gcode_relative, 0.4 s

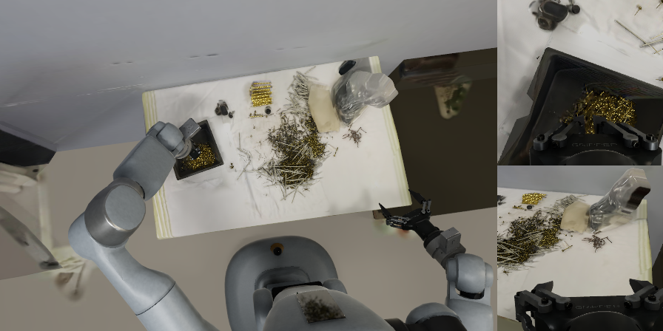R 290 -342 149, 75 22 -62, 28 -96 -1, 102. L 552 260 29, 12 -18 -98, -83 -56 0, 13. Camera 276 117 1230, 16 -2 -99, -14 -99 0

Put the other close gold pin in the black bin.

T2 G91 G1 X1.1 Y-12.8 Z26.0 A0.0 B-0.2 C-3.9 S15.3
